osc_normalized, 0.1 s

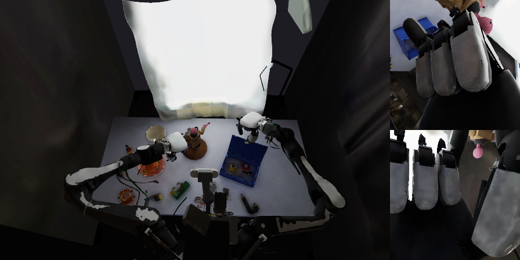R 445 -196 233, -27 50 -82, -88 -47 1, 34, tips 33 104 75, 35 44 80, 22 77 10, 38 76 -3, 52 74 -17. L 376 130 159, -25 -31 -92, 68 -73 6, 34, tips 32 -97 74, 33 -38 77, 21 -71 12, 36 -70 -1, 51 -70 -13. Camera -127 9 1200, 53 3 -85, 4 -100 -2

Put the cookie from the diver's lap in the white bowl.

[0.000, 0.000, 0.000, 0.000, 0.000, 0.000, 0.14, 0.000, 0.000, 0.000, 0.000, 0.000, 0.000, 0.000, 0.000, 0.000, 0.000, 0.000, 0.000, 0.000, 0.000, 0.000, 0.038, 0.014, -0.003, -0.029, 0.048, 0.093, 0.19, 0.000, 0.000, 0.000, 0.000, 0.000, 0.000, 0.000, 0.000, 0.000, 0.000, 0.000, 0.000, 0.000, 0.000, 0.000]
